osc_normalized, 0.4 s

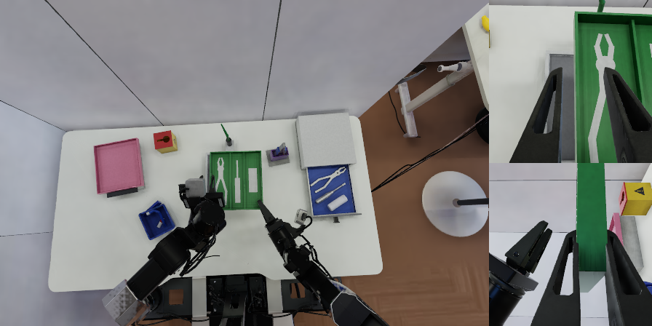R 317 -100 190, 88 47 -1, -1 0 -100, 18. L 392 50 248, 85 -6 -53, -3 -100 7, 29. Camera 286 -58 960, 20 0 -98, -5 -100 -1

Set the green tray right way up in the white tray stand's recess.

[0.000, 0.000, 0.000, 0.000, 0.000, 0.000, 1.00, 0.009, -0.015, -0.156, 0.069, 0.070, 0.004, 0.56]
